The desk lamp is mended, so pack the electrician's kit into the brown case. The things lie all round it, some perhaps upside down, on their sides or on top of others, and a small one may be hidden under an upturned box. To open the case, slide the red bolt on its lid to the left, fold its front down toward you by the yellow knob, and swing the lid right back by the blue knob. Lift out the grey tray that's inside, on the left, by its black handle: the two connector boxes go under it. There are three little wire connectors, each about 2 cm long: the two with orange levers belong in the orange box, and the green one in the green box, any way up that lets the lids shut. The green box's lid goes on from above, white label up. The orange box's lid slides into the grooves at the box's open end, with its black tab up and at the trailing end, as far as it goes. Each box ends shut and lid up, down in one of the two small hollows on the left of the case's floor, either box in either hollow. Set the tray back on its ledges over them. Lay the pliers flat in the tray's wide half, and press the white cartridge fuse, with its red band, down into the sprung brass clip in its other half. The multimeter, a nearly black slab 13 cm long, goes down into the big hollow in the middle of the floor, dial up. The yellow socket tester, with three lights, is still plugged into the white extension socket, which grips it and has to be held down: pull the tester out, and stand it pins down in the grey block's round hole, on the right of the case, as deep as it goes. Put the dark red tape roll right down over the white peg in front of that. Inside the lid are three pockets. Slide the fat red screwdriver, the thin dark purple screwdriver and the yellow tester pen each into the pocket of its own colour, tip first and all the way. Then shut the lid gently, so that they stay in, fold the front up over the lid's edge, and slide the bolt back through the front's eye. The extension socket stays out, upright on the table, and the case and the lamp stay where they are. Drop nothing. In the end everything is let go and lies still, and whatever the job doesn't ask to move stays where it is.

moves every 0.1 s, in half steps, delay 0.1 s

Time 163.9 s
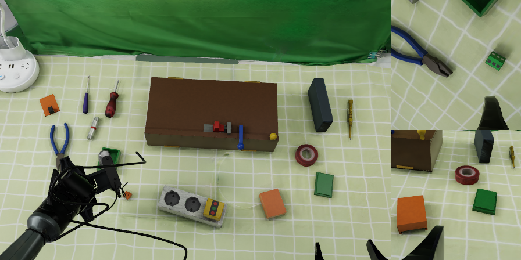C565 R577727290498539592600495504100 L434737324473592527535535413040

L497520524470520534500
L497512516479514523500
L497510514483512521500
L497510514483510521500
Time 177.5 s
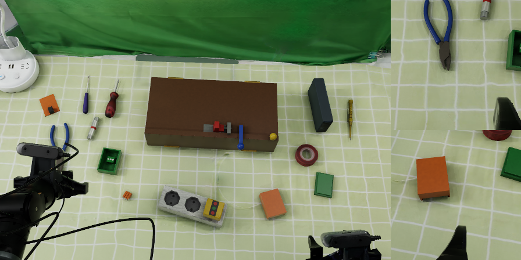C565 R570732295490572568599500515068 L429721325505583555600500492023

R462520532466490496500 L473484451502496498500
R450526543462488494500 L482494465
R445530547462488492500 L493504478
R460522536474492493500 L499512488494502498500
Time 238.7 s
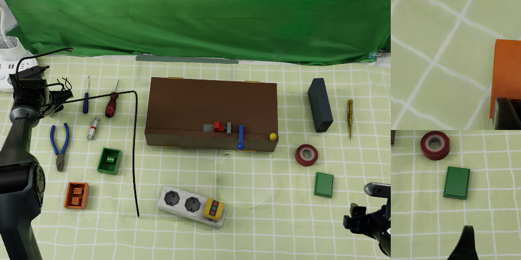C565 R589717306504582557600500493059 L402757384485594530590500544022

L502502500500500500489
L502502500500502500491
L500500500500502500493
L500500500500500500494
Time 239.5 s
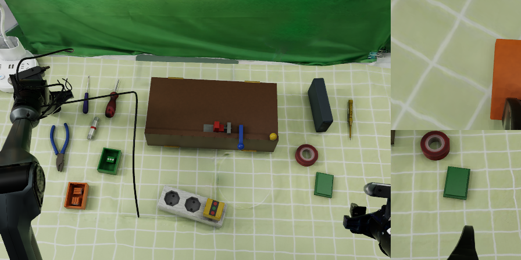C565 R589717306504582557600500493059 L402757384485594530590500543011

L500476498
L502452498
L505432484
L509414475502502500500
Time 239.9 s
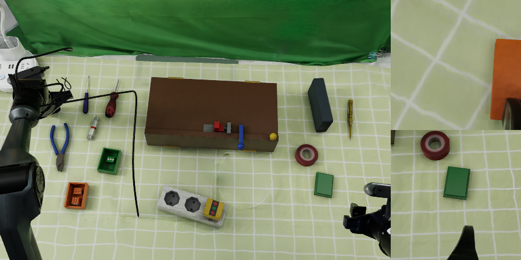C565 R589717306504582557600500493059 L402756383485595528590501543011

L516432455504508500500
L524462431502512498500
L528486420500514498500
L528492424502516498500
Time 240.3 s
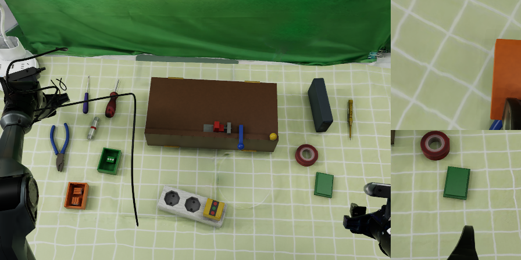C565 R589717306504582557600500493059 L404747374486595529592501539011

L528490426504516500500
L528490428504516500500
L528490428506514500500
L528492426506514500500
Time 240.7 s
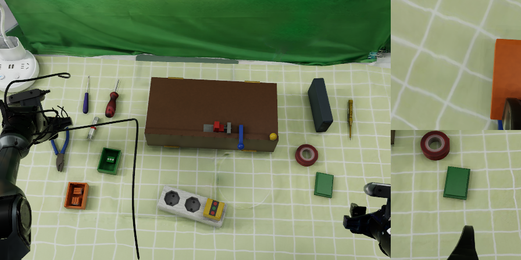C565 R589717306504582557600500493059 L408747360489595529595501531011

L530492426504514500500
L530492426504516500500
L530492426504516498500
L530492428504516498500
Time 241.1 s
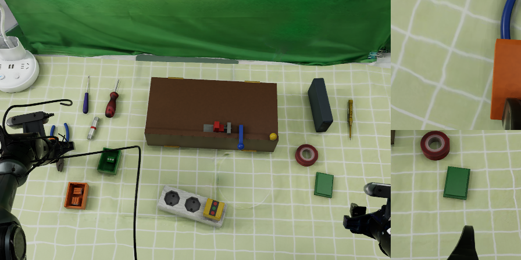C565 R589717306504582557600500493059 L411747346492595530597501524011

L530492428504516498500
L528494426504516500500
L528494424504516500500
L530494424504514500500
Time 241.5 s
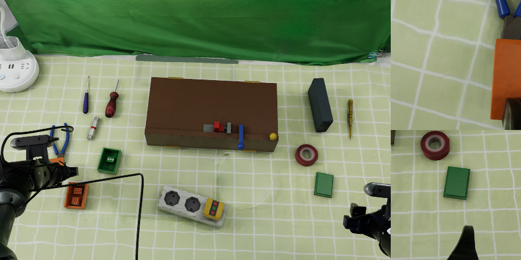C565 R589717306504582557600500493059 L416746330495595531599501514011

L530494424504514500500
L532494426502516498500
L532496424502516498500
L532498424502516498500
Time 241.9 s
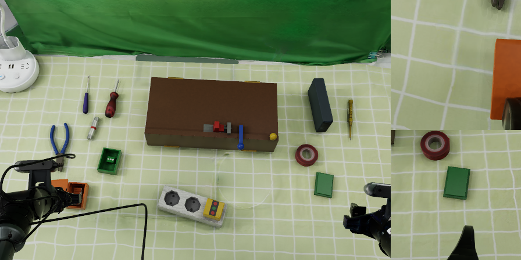C565 R589717306504582557600500493059 L419746318497594533600501507011

L530500424500516498500
L523500447498512498500
L520506457498510498500
L518512463498508498500
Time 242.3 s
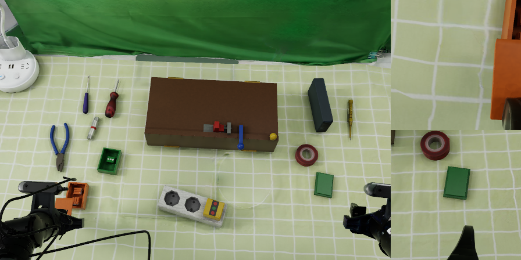C565 R589717306504582557600500493059 L423746306500594534600501499011

L518514465498508498500
L516512471500506498500
L513512483
L510514495
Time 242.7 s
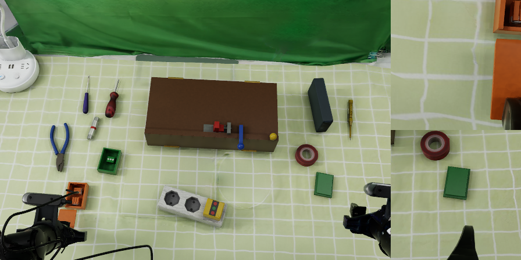C565 R589717306504582557600500493059 L425749300501595532600500496011

L506512504
L504512506
L504514506
L504516506
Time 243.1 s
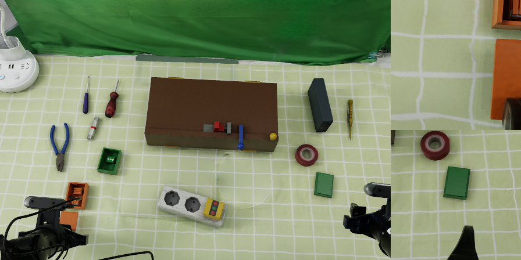C565 R589717306504582557600500493059 L425750301501594534600501496011

L504512504
L504506504
L504500504
L504500504
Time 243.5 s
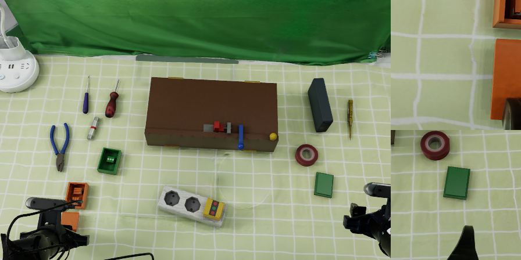C565 R589717306504582557600500493059 L425752301501594535600501496011

L504500504
L504500502
L504498504
L502498504
hold
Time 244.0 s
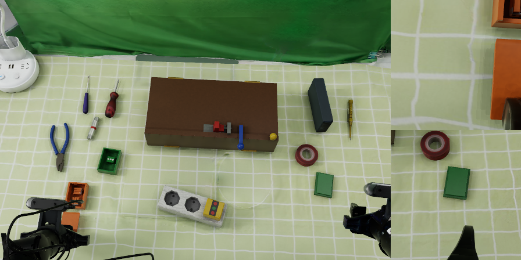C565 R589717306504582557600500493059 L425752301501594534600500496011

hold
hold
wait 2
L500500508
L503502512500502500500
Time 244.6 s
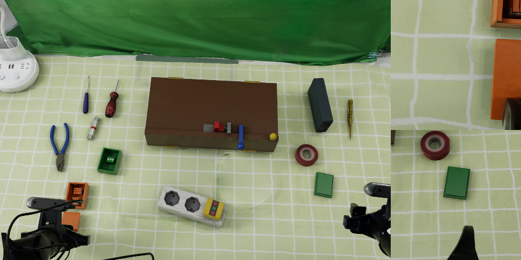C565 R589717306504582557600500493059 L426752301502594534600500496011

L503502512
L501500512
L501500514
L501498510
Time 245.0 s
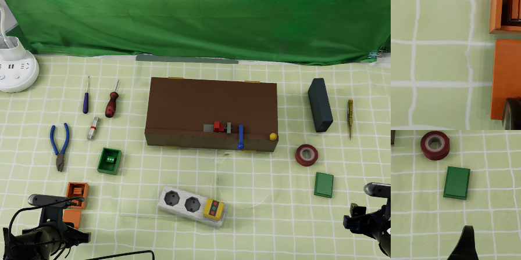C565 R589717306504582557600500493059 L426753303502594534600500495011

L500498506
hold
hold
hold
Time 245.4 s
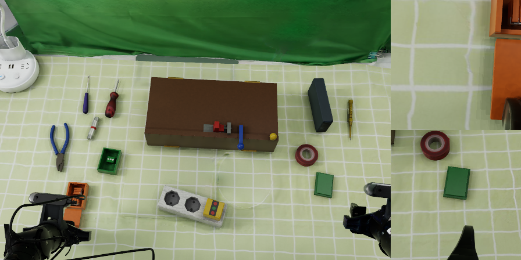C565 R589717306504582557600500493059 L426753303502594533600500495011

L500496502
L500492502
L500494500
L500496498
L502498498
L502500500
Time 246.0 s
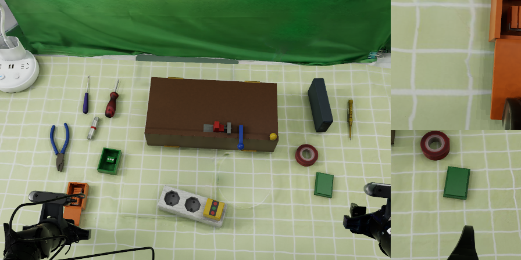C565 R589717306504582557600500493059 L426753304502594534600500494011

L500500502
L500500504
L500500506
L500500508
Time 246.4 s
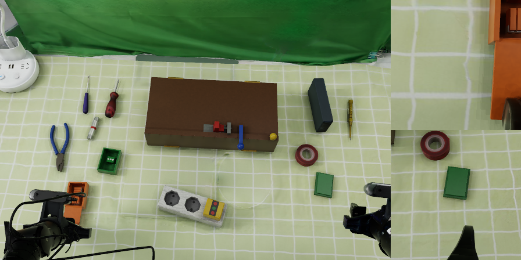C565 R589717306504582557600500493059 L426753305502594533600499494011

L498500508
L498500508
L498500506
L498500504
